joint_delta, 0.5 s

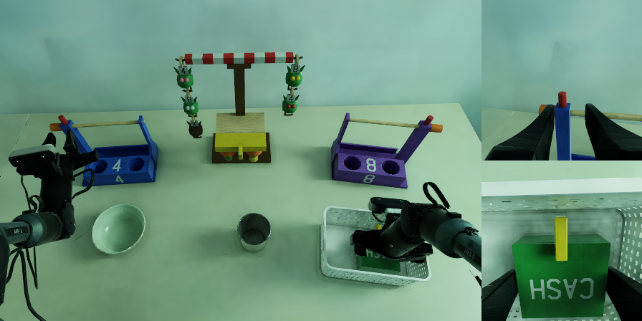R joints -4 95 -40 -1 37 4, 251 -321 33, 7 0 -100, -15 -99 -1, 91. L joints 14 109 -41 0 -64 0, 470 410 201, 97 23 2, 23 -97 -1, 35. Camera 16 -12 766, 56 1 -83, 0 -100 -2

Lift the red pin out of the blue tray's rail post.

R500500500500500500499 L504520488499501497499
